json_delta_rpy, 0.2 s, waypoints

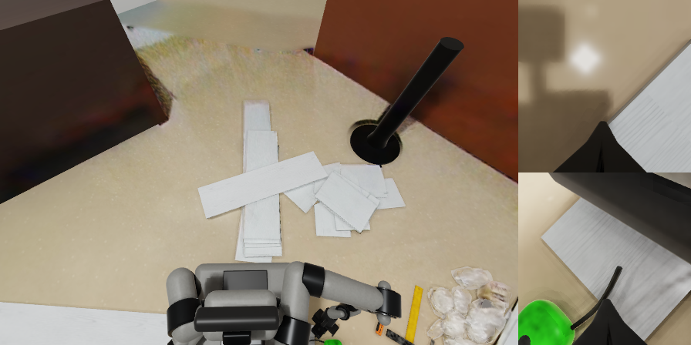R -104 -317 102, -62 41 -67, 72 64 -27, 0. L -239 440 55, -1 34 -94, 73 65 22, 0. Camera 34 -36 1331, 49 -3 -87, -2 -100 2

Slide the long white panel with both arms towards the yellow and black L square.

{"right": {"position": {"x": 12.2, "y": 13.5, "z": -30.2}, "rotation": {"roll": 1.0, "pitch": 0.4, "yaw": 2.6}}, "left": {"position": {"x": -2.2, "y": -1.2, "z": -9.0}, "rotation": {"roll": -0.1, "pitch": -1.5, "yaw": 0.9}}}
